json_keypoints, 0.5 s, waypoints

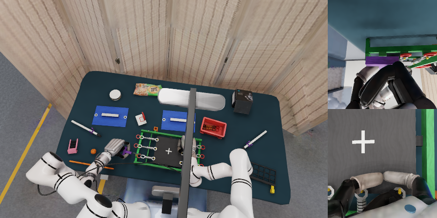R 371 -47 58, -7 38 -92, 99 -7 -10, 0, tips 15 98 105, 5 109 146, -8 77 94, -25 82 78, -43 75 77. L 305 234 83, -11 -79 -61, 99 -14 1, 12, tips 16 97 111, 44 110 138, 34 76 79, 51 74 70, 61 80 51. Camera 14 26 1205, 46 3 -89, 10 -99 2
{"right": {"points": [378.8, -93.3, 168.4, 360.9, -46.6, 58.8, 381.1, -48.0, 56.8], "thumb": [14.9, 97.9, 105.3], "index": [4.6, 108.5, 145.6], "middle": [-8.0, 77.5, 94.0], "ring": [-24.7, 81.7, 77.5], "little": [-43.1, 75.4, 77.0]}, "left": {"points": [317.6, 328.4, 155.6, 320.6, 231.8, 82.7, 289.0, 236.3, 82.4], "thumb": [16.4, 96.9, 111.3], "index": [43.5, 109.6, 138.4], "middle": [34.2, 75.7, 78.8], "ring": [51.0, 74.5, 69.9], "little": [60.8, 80.4, 51.2]}}

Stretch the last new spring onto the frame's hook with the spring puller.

{"right": {"points": [378.3, -94.0, 166.3, 359.6, -47.7, 56.7, 379.4, -49.0, 54.6], "thumb": [14.9, 97.9, 105.5], "index": [4.6, 108.4, 145.5]}, "left": {"points": [309.6, 341.2, 145.0, 312.3, 245.3, 72.3, 292.4, 246.9, 72.2], "thumb": [16.4, 96.8, 111.4]}}
